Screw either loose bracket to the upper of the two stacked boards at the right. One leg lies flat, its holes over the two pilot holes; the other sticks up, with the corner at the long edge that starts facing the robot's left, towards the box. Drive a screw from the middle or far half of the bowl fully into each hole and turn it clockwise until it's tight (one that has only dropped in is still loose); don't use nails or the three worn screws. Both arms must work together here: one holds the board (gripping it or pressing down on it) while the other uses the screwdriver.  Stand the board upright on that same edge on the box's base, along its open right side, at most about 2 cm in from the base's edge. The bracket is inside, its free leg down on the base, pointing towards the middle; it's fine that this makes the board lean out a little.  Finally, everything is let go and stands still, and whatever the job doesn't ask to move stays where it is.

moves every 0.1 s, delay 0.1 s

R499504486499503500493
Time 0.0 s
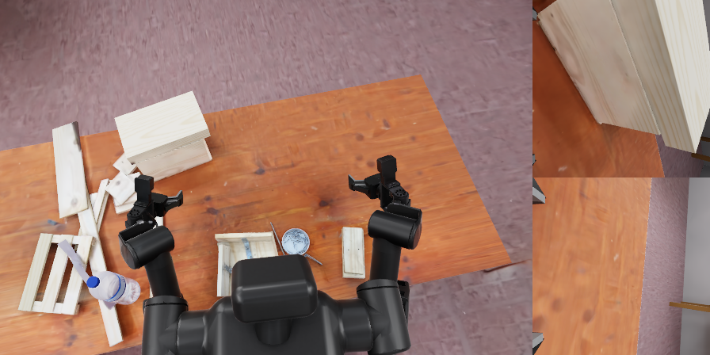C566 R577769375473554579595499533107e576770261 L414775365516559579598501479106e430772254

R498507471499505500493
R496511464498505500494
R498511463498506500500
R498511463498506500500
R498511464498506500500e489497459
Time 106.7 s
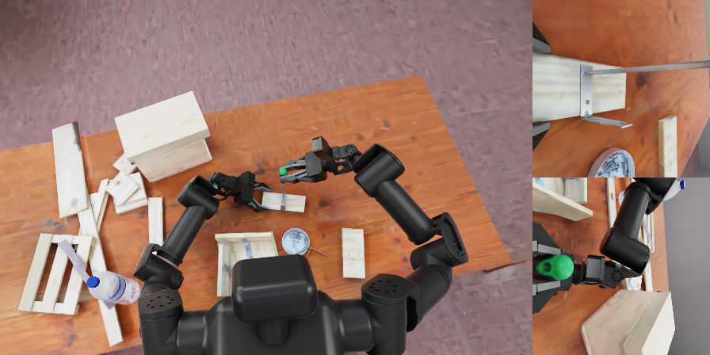C566 R510752363409542497498503600025e607737294 L499805361581558491488501401064e422758289

hold
R499500501
R499501504
R499502504500507500490
R499502503501515500490
R501502500501519500490
R501502499500519500490
R501502499500519499490
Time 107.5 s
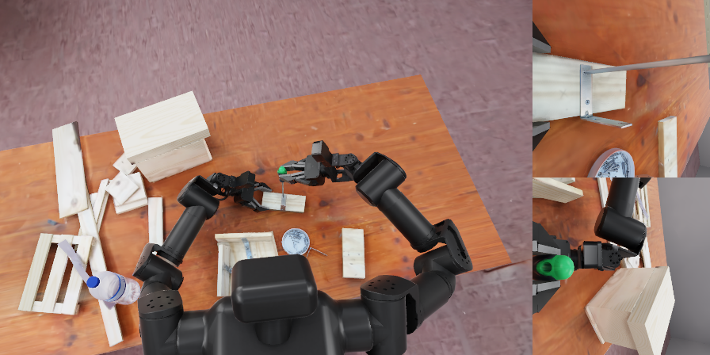C566 R510752364410541516519503598025e609739289 L499805361581558491488501401064e422758289

R501502499500519499490
R501502499500519500490
R500502499500519500490e488523484
R500502499500519500490e483526485
R500502499499519500490
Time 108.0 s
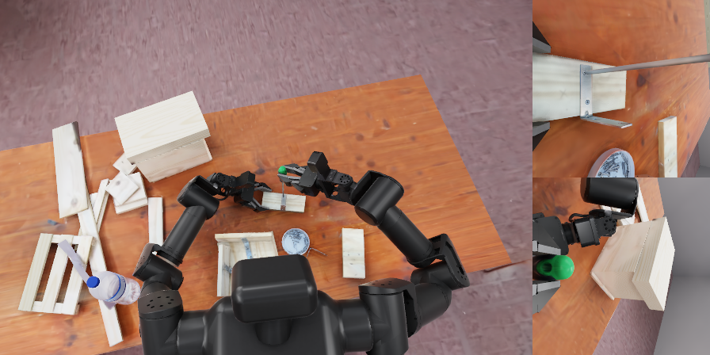C566 R510752365422541546552502586025e607747281 L499805361581558491488501401064e422758289

R500502499499518500490
R499502499500518500490
R499502499500519500490
R499502499499519501490
R499502499499519501490
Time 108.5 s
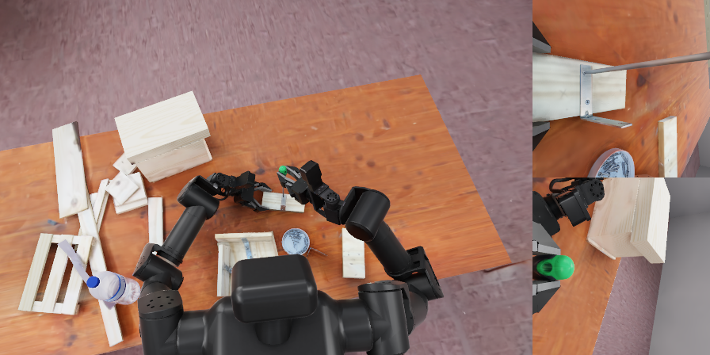C566 R510752365442541571578502563025e594759276 L499805361581558491488501401064e422758289

R498502499499518501490
R497502499499518500490
R497502498499518500490
R497502498499518501490
R497503498499518501490e477506495
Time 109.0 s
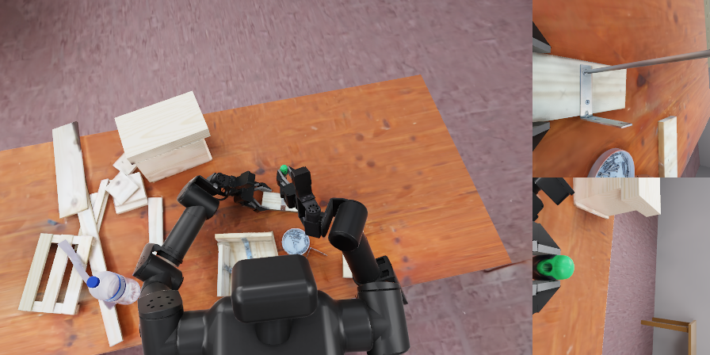C566 R511752366470541586595502532025e574769272 L499805361581558491488501401064e422758289

R496503498499518501490e482503498
R494504499499517500490
R495504500499518500490
R496504499499519500490
R496504499499518500490e476500500
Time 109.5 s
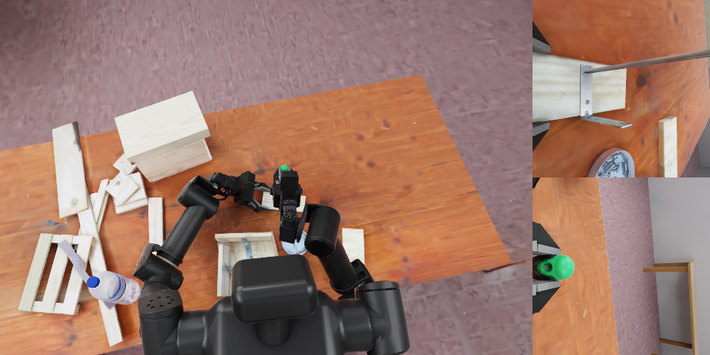C566 R512752366501541591600503497025e561771270 L499805361581558491488501401064e422758289

R496504499499518500490e477499502
R496503500499503500490
R495503499499488500490
R503501501500484499490
R506498502501484499490
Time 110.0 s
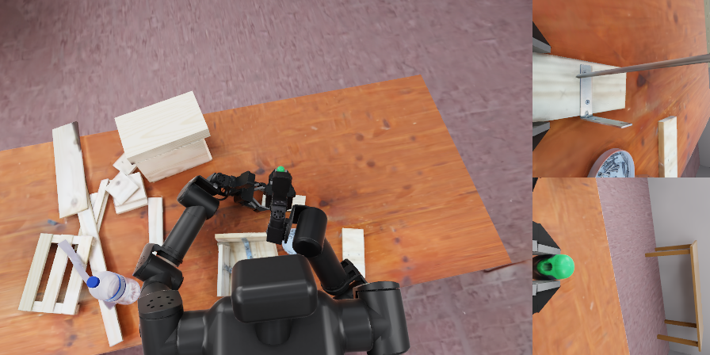C566 R509753365505542591600504493025e558771270 L499805361581558491488501401064e422758289

R506497502501484499490e539494512
R506496502501485499490e541491515
R507493504501492499490
R507491504
R504488504
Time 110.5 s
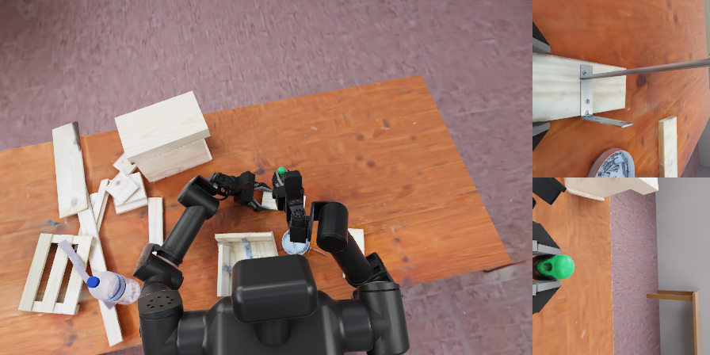C566 R510752364483543589598503518025e573768274 L499805361581558491488501401064e422758289

R502488503e501496512
R502489502501494500490e519491513
R502492501501485500490
R506492502502483499490
R507492502502484499490
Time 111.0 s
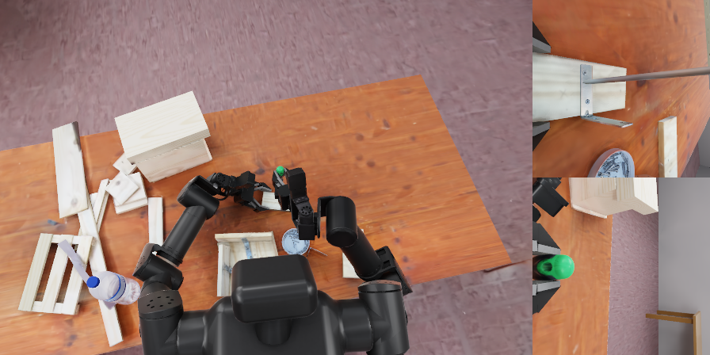C566 R509749363469543585594504533025e580765278 L499805361581558491488501401064e422758289

R506492501501483500490
R506492502501483500490
R507492503502484499490
R506493503502484499490
R505493503501483500490
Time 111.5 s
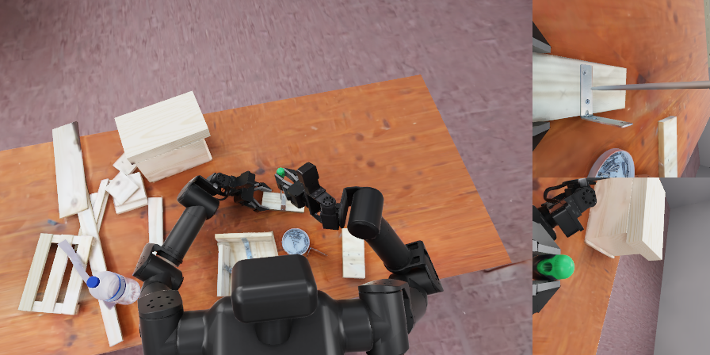C566 R509747361441543569577504563025e597755280 L499805361581558491488501401064e422758289

R505493503501483500490
R505494503502484500490
R504495503502483500490
R503497501501483499490
R503496502501483499490
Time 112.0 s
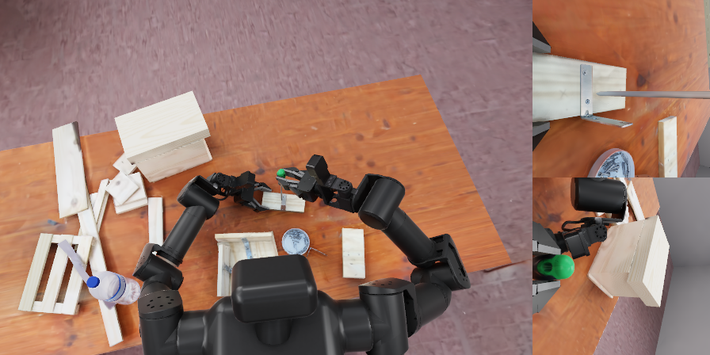C566 R509746359421542545552505586025e609744282 L499805361581558491488501401064e422758289

R502496502502482500490
R503497503502483500490
R502499502501483500490e499491512
R501498502501482500490e495494515
R500498502501482500490
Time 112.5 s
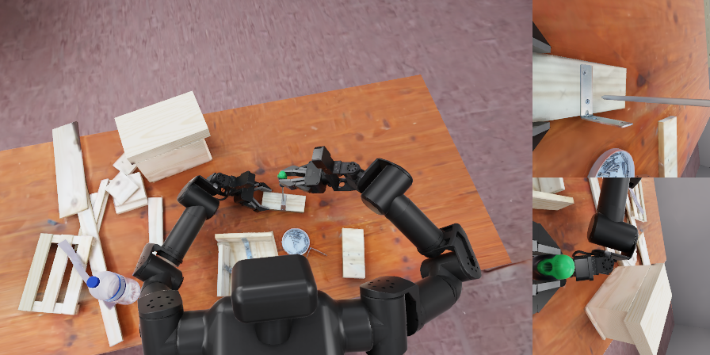C566 R510746357411543516519505598025e612737287 L499805361581558491488501401064e422758289

R500497502501482500490
R500498502501482500490
R500498502502482500490
R500499503502490500490
R499498505
